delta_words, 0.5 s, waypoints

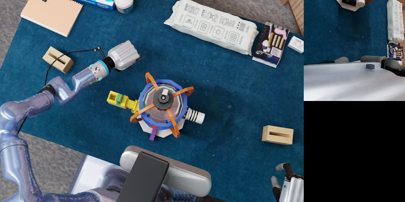R 373 1079 -40, -35 76 55, 29 -47 83, 21, tips -23 85 132, -28 125 132, -29 84 76, -47 87 73, -63 88 64. L -85 1295 363, 18 97 -15, 84 -7 53, 15, tips 32 89 131, 37 124 129, 36 85 76, 53 87 71, 71 91 66. Camera 1363, 0 99 17, 100 0 0

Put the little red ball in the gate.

R right 0 tipaway 0 open 5t500501500i500499500 L left 19 up 97 near 65 tipnear 22 ccw 12 tipright 26 close 15
